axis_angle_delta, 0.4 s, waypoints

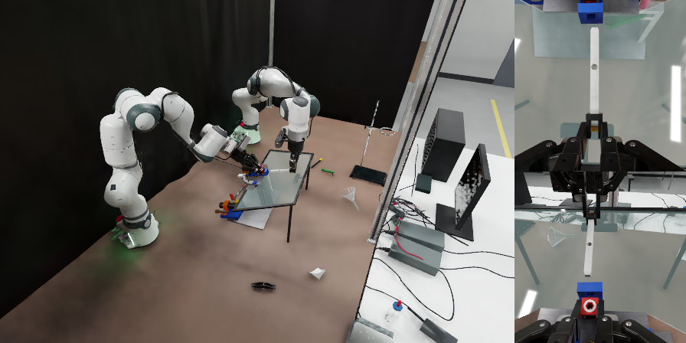R 382 -38 234, 82 17 -55, 20 -98 -1, 18. L 549 1 281, 0 0 -100, -19 98 0, 18. Camera 954 -1103 1122, -39 70 -60, 88 48 0

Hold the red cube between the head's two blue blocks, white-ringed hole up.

right position: -0.1 0.1 -0.1; rotation: -0.58 -0.41 0.71 0.7; gripper: 0.0
left position: 0.0 0.0 0.0; gripper: 0.0
